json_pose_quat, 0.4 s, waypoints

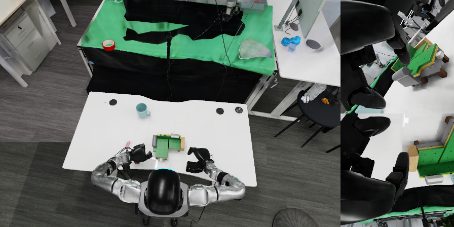R 242 -135 115, 0 49 -87, 90 38 21, 46, tips -11 55 133, -11 113 131, -48 45 63. L 274 150 97, 67 -7 -74, 9 100 -1, 68, tips 2 -48 133, 0 -126 133, -40 -46 63. Camera -133 -16 1255, 51 1 -86, 5 -100 2
{"right": {"position": [0.242, -0.135, 0.115], "rotation": [0.136, -0.515, -0.819, -0.213], "gripper": 0.046, "thumb": [-0.011, 0.055, 0.133], "index": [-0.011, 0.113, 0.131], "middle": [-0.048, 0.045, 0.063]}, "left": {"position": [0.274, 0.150, 0.097], "rotation": [0.362, 0.042, 0.931, -0.021], "gripper": 0.068, "thumb": [0.002, -0.048, 0.133], "index": [0.000, -0.126, 0.133], "middle": [-0.040, -0.046, 0.063]}}

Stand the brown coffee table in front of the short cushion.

{"right": {"rotation": [0.136, -0.515, -0.819, -0.214], "gripper": 0.053, "thumb": [-0.011, 0.056, 0.133]}, "left": {"position": [0.246, 0.184, 0.068], "rotation": [0.317, 0.045, 0.947, -0.017], "gripper": 0.064, "index": [0.000, -0.127, 0.133]}}
